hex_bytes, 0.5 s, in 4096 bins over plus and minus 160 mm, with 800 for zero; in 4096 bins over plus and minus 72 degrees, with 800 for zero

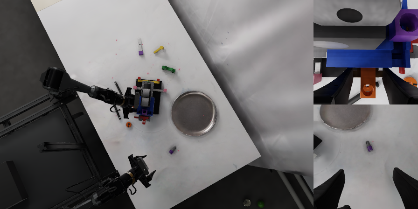R -38 1239 -90, 57 74 35, 53 0 -85, 77. L -117 1358 217, 45 89 -4, -10 1 -100, 45. Camera 1442, 0 99 16, 100 0 0

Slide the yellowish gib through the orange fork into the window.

8007FC8007F97FD7FD3907F08248117FA7F680164F
